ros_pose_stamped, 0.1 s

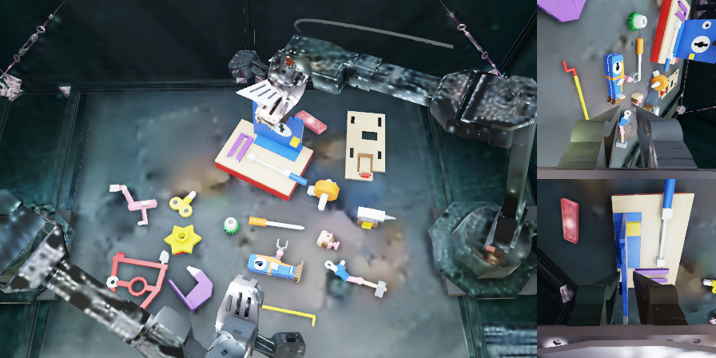R 246 -57 143, 8 12 -99, -87 50 -1, 15. L -112 -8 124, 66 -35 -66, 65 -17 74, 14. Camera -313 -21 961, 45 -1 -89, -1 -100 1
right_pose: {position: {x: 0.2457, y: -0.0565, z: 0.1434}, orientation: {x: -0.501, y: 0.862, z: 0.030, w: 0.064}}
right_gripper: {position: 0.0150}
left_pose: {position: {x: -0.1116, y: -0.0077, z: 0.1242}, orientation: {x: 0.743, y: 0.529, z: 0.184, w: 0.367}}
left_gripper: {position: 0.0141}

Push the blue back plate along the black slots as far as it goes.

right_pose: {position: {x: 0.2442, y: -0.0591, z: 0.1683}, orientation: {x: -0.503, y: 0.861, z: 0.030, w: 0.067}}
right_gripper: {position: 0.0144}
left_pose: {position: {x: -0.0879, y: -0.0025, z: 0.1159}, orientation: {x: 0.763, y: 0.531, z: 0.197, w: 0.314}}
left_gripper: {position: 0.0000}
